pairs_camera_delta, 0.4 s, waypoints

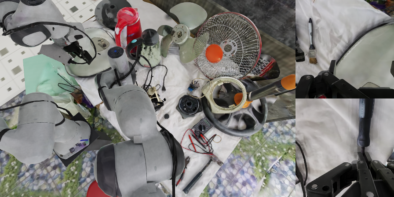R -140 -93 930, -1 30 95, -90 -41 12, 6. L -344 -201 762, 1 30 95, -91 -40 14, 88. Camera 875, 0 -30 -95

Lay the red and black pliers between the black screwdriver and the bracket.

R: position x=-2 y=-2 z=-6 rotation rx=-0.3 ry=+0.3 rz=-0.6 grip=+15 | L: position x=-1 y=+1 z=+2 rotation rx=+0.0 ry=-0.5 rz=+0.2
